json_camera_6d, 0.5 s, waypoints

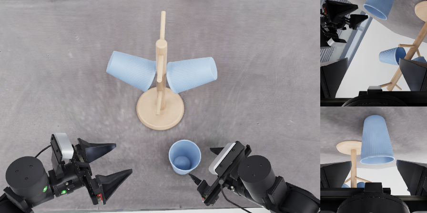R 108 140 731, -62 -20 76, -66 65 -36, 86. L -91 115 647, 88 -30 37, -47 -49 73, 87. Camera 850, 0 -41 -91
{"right": {"position": [0.108, 0.140, 0.731], "rotation": [0.426, 0.730, 0.534, -0.663, 0.654, -0.365], "gripper": 0.086}, "left": {"position": [-0.091, 0.115, 0.647], "rotation": [0.040, 0.819, 0.573, -0.474, -0.489, 0.732], "gripper": 0.087}}

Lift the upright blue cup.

{"right": {"position": [0.107, 0.155, 0.741], "rotation": [0.502, 0.677, 0.539, -0.616, 0.717, -0.327], "gripper": 0.087}, "left": {"position": [-0.087, 0.130, 0.643], "rotation": [-0.002, 0.781, 0.625, -0.446, -0.560, 0.699], "gripper": 0.087}}
